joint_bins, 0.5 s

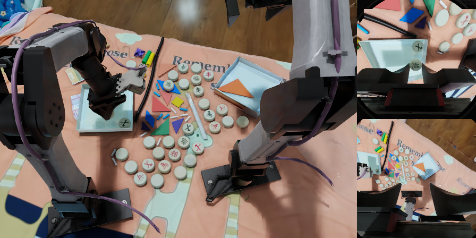R joints -11 86 111 -88 -4 -9, 276 -253 319, 45 -1 -89, -2 -100 1, 87. L joints -15 107 73 -69 18 84, 263 119 61, -28 -24 -93, -96 15 25, 36. Camera -123 4 716, 43 -11 -90, -24 -97 0

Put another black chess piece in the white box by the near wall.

128 128 128 128 128 128 255 123 141 128 129 127 128 0
